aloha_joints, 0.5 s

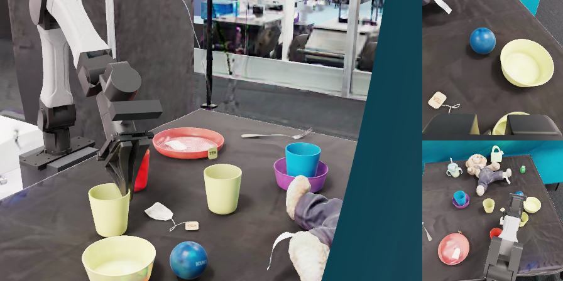R joints -22 101 65 -8 7 -3, 404 -191 72, 61 -39 -69, -43 -90 12, 5. Camera 1081 -919 568, -52 77 -37, 83 56 0
[-0.389, 1.756, 1.130, -0.137, 0.126, -0.052, 0.07]

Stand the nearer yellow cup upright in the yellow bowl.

[-0.388, 1.711, 1.243, -0.306, 0.122, -0.047, 0.00]
